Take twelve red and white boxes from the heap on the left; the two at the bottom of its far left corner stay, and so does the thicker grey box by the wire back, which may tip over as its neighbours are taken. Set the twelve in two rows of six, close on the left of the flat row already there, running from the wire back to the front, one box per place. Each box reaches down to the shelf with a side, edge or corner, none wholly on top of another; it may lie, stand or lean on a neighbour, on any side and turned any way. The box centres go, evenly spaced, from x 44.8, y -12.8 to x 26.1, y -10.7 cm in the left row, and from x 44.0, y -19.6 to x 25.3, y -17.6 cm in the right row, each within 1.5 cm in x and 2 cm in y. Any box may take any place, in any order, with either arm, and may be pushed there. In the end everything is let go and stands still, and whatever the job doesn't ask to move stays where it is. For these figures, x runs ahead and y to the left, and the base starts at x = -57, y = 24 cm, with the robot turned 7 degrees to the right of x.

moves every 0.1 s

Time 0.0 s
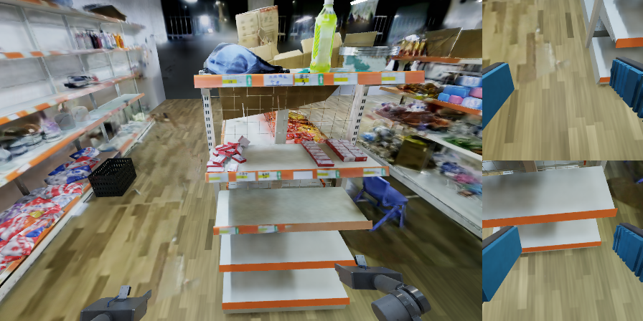C529 R594676369500570571600502498074e601633251 L408688352498567574600500502075e406636231 E500528

L494500500499499501500e498500501 B500500498
R498498501 L474501499497497502500e493499503
R498498501 L452499499496494503500e487498507
R498499501 L433494498494490504500e480496510
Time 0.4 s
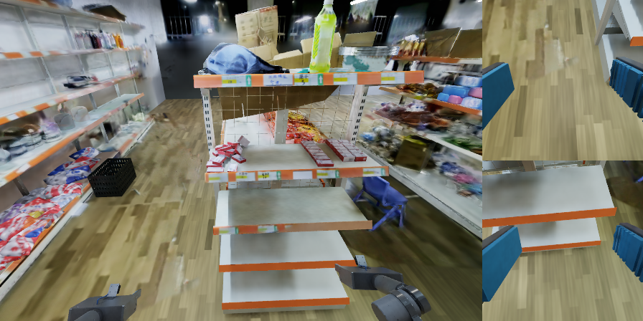C529 R594677369500570571600502498074e601633251 L395687352492570571600503509075e402635234 E500528

R498499501 L418487497493488505500e475494515
L408477494493487505500e472491517
L404467490494487503500e468488519
L406455486495487501500e466484520
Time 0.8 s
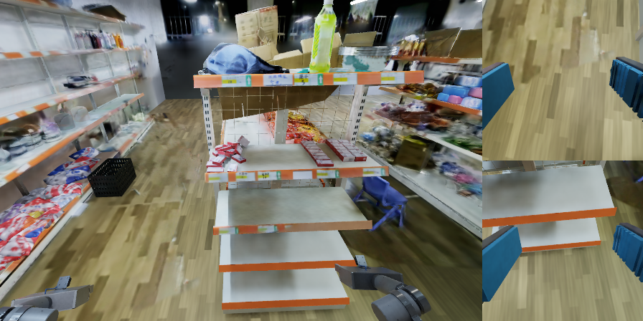C529 R594677369500570571600502498074e601633251 L356675348476576560596510526075e389631241 E500528

L412444482496487499500e464481522
L422434480499489497500e464477522
L435426477501492495500e465474520
L449421475503495494500e465471519
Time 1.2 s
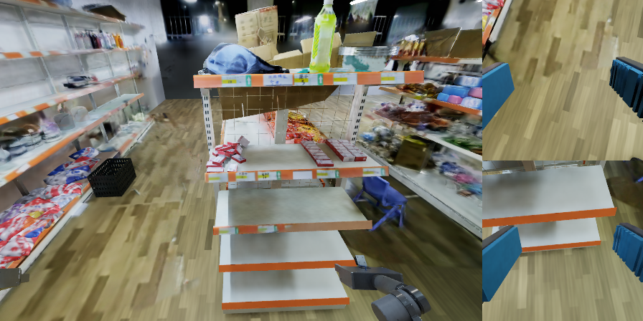C529 R594677369500570571600502498074e601633251 L325646338472578555592505539075e374621250 E500528

L461417474506498494500e467469516
L473416472509502496500e470469512
L484418470510505498500e473469509
L491424468510506499500e475469508
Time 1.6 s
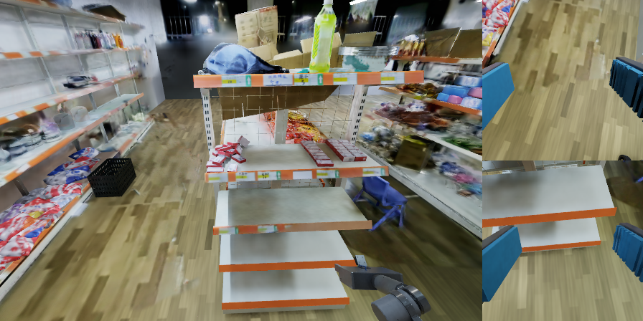C529 R594677369500570571600502498074e601633251 L315610326478572566594496535075e362608255 E500528

L497431467509508501500e478470505
L502440468509508503500e481473503
L504451471508507504500e486478501
L504462475507506504500e489482500
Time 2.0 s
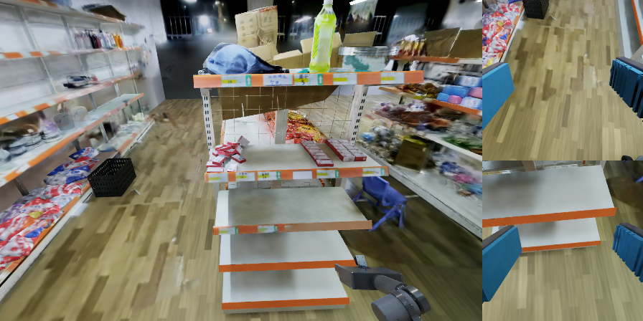C529 R594677369500570571600502498074e601633251 L317586313484562577597497523075e354597256 E500528

L503473481505505504500e492487499
L502486489502503503500e495492499
L501496495e498497499
L500499498
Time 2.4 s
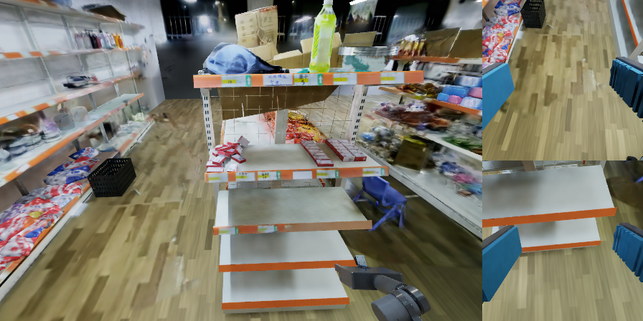C529 R594677369500570571600502498074e601633251 L318581309485559579598500519075e353594256 E500528

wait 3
B503496496
B506493492
B510489489
B512487487
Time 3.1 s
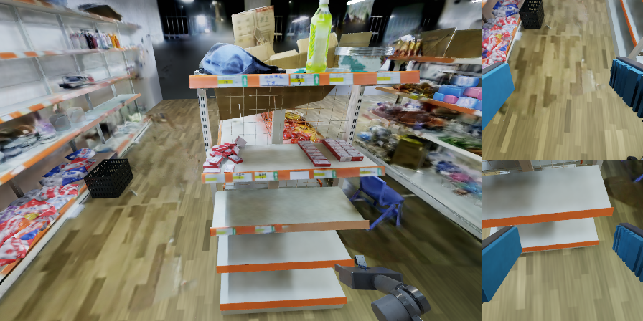C529 R593679367502570571600502496074e597636249 L315583314487559580599500517075e349597260 E500528

B512486486
B512486486
B512486486
B512486486
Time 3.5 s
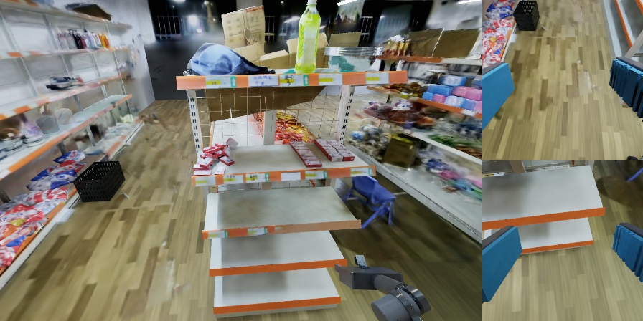C528 R594675370500570571600502498074e601632252 L318579310485559579598500519075e353593257 E500528

B512486486
B512486485
B512486486
B512486486
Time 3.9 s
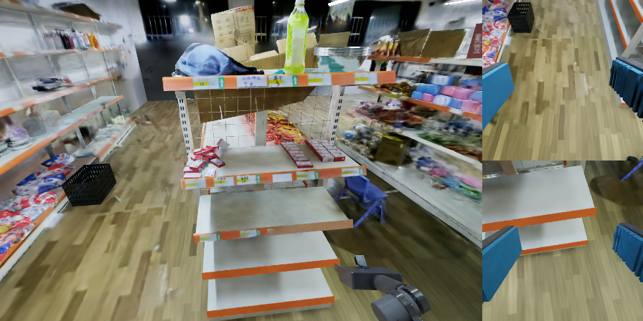C528 R595675371501570571600502497074e602631253 L319579313485559579598500518075e353592259 E500528

B512486485
B512485485
B512485485
B512485486
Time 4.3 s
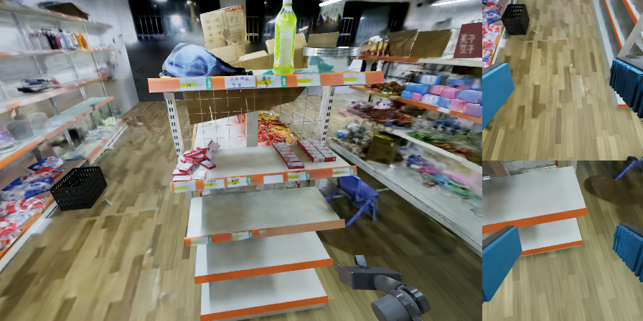C529 R596680368501570571600502497074e602636250 L319584311486559580598500518075e354597257 E500528

B512486486
B512486486
B512486486
B512486486
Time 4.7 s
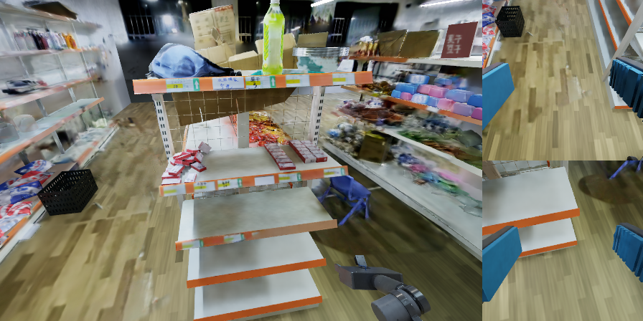C529 R595679369500570571600502498074e601636251 L318583310485559579598500519075e353597257 E500528

B512486486
B512486486
B512486486
B512486486
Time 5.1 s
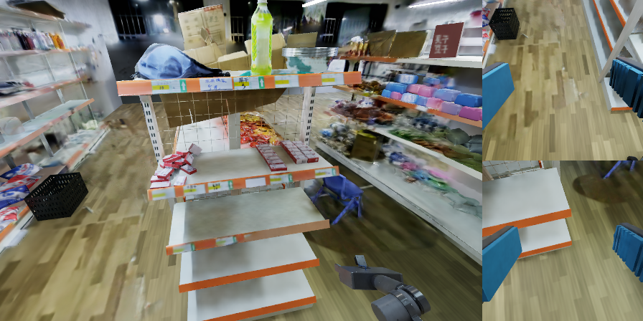C529 R596675370501570571600502497074e602632252 L319579312485559579598500518075e353592259 E500528

B512486486
B512486485
B512486485
B512486486
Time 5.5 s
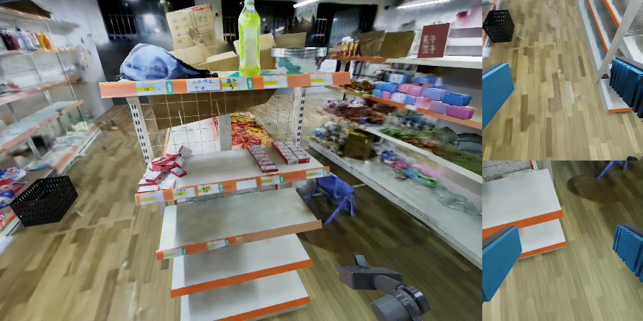C529 R594677368501570571600502497074e600634251 L317581312486559580598500518075e351595258 E500528

B512486486
B512486486
B512486486
B512486486
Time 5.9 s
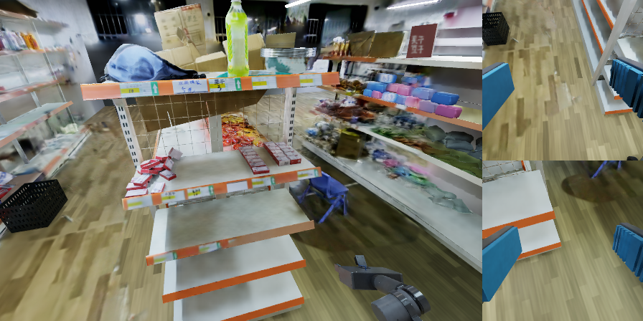C528 R593672367501570571600502497074e599629249 L316576309485559579598500518075e351589255 E500528

B512486486
B512486486
B512486485
B512486485
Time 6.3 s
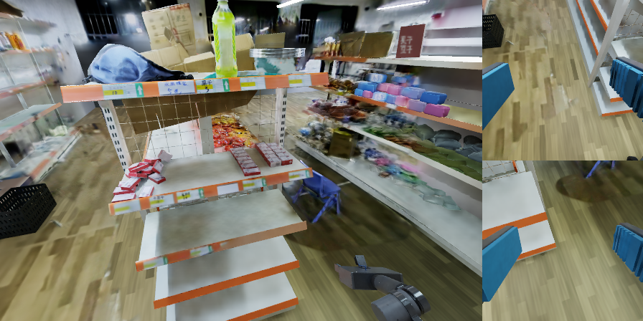C529 R595675368501570571600502497074e601632251 L319579312486559580598500518075e353592258 E500528

B512486486
B512486486
B512486486
B512486486
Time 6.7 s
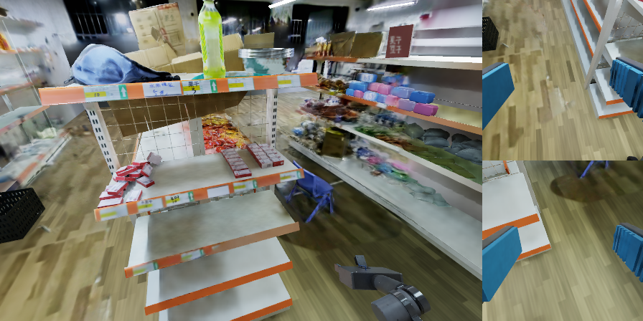C529 R593678367501570571600502497074e598634250 L316581311486559580598500518075e350595257 E500528

B512486486
B512486486
B512486485
B512486485
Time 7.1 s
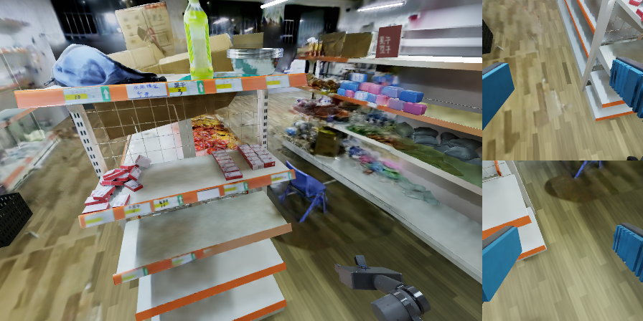C529 R592678368501570571600502497074e598635250 L315582310485559579598500518075e350595256 E500528

B512486485
B512487486
B512487486
B512487486
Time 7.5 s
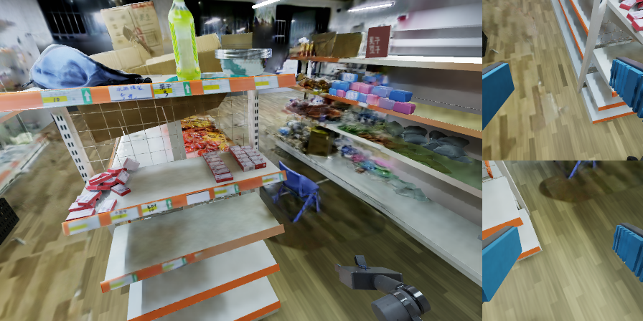C529 R595676370500570571600502497074e601632252 L318580312485559579598500518075e352593258 E500528

B512486486
B512486486
B512486486
B512486486
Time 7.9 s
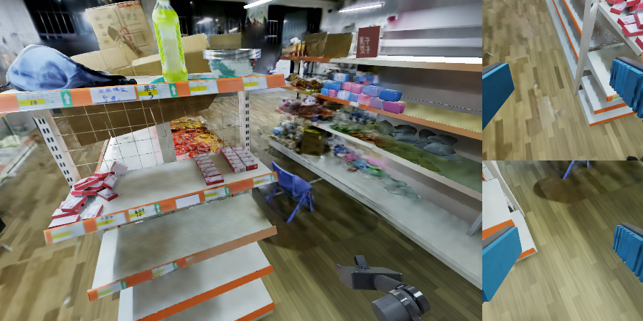C529 R592676369501570571600502496074e597633251 L315580314486559580598500517075e349593260 E500528

B512486486
B512486486
B512486486
B512486486
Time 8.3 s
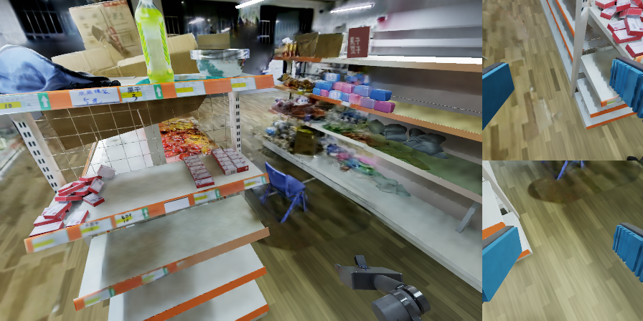C529 R596676367501570571600502496074e601633249 L318580312486559580598500517075e352593258 E500528

B512486485
B512486486
B513487486
B513487486
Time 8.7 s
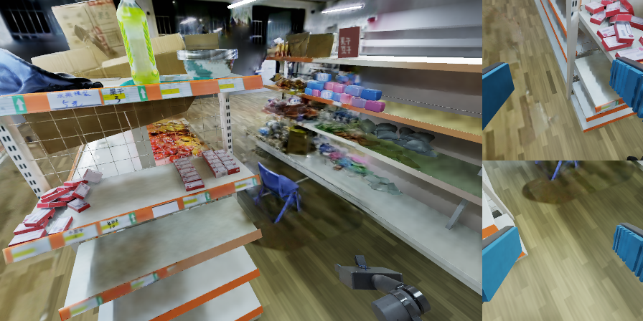C528 R599677368500570571600502498074e606634250 L323581308485559579598500519075e358595254 E500528

B513487486
B512486485
B512486485
B512486486
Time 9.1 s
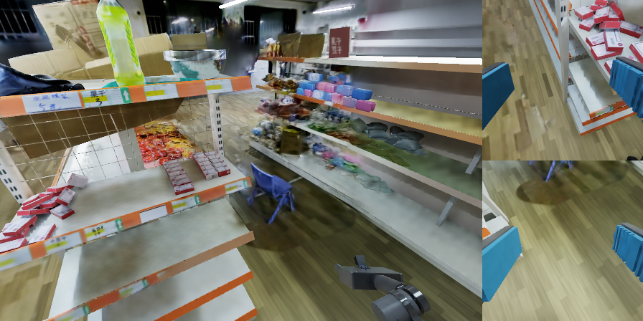C529 R593677372501570571600502496074e598634254 L315581317486559580598500517075e349594263 E500528

B512486486
B512486486
B512486486
B512487486
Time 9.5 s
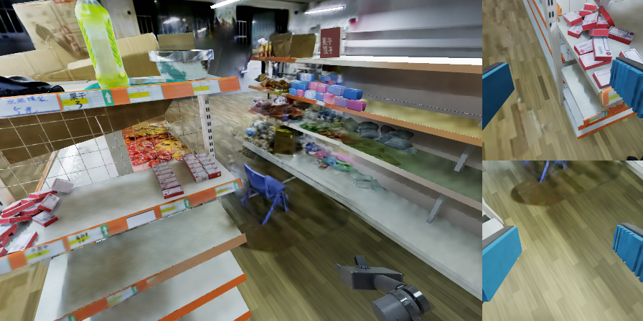C529 R595674366501570571600502497074e600630248 L317578311486559580598500518075e351591257 E500528

B512487486
B512487486
B512486486
B512486486
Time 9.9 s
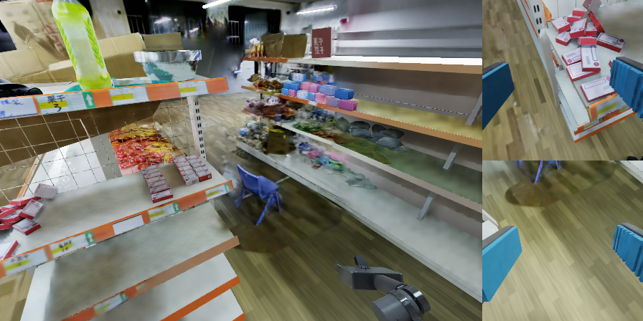C529 R594679368501570571600502497074e600636250 L317583311486559580598500518075e352596257 E500528

B513486486
B513486485
B513486485
B512486485
